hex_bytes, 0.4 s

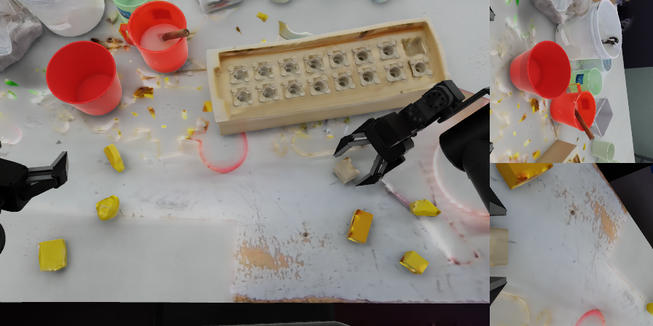R 204 813 210, -59 71 -38, -54 0 84, 62. L -339 650 209, 19 57 80, 97 4 -25, 107. Camera 857, -1 97 26, 100 1 0

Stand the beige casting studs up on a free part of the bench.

76D81588678C7F586D8BF800800800800800800000
